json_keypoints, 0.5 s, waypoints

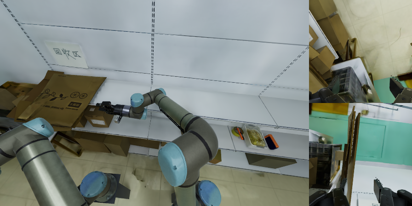R 404 382 565, 9 100 2, -11 -1 99, 50. L 97 667 632, 20 43 -88, -92 40 -2, 87. Camera -56 1 1184, 65 2 -76, 7 -100 3
{"right": {"points": [393.4, 262.5, 562.3, 407.9, 382.3, 530.1, 400.5, 381.6, 599.3]}, "left": {"points": [72.3, 615.9, 737.4, 47.5, 688.4, 630.6, 146.0, 645.9, 632.8]}}

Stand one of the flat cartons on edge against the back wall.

{"right": {"points": [424.7, 390.0, 543.8, 440.1, 508.9, 508.5, 440.0, 509.2, 578.1]}, "left": {"points": [72.3, 616.0, 737.5, 47.5, 688.5, 630.6, 146.0, 645.9, 632.8]}}
